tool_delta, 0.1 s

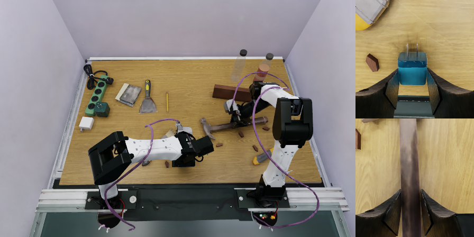R 255 916 496, -67 73 -13, -16 4 99, 27. L 16 910 312, -5 92 38, 100 4 4, 40. Camera 942, 0 87 50, 100 0 0

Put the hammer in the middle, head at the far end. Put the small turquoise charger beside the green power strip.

R581530454474507509473 L551447468495500501460
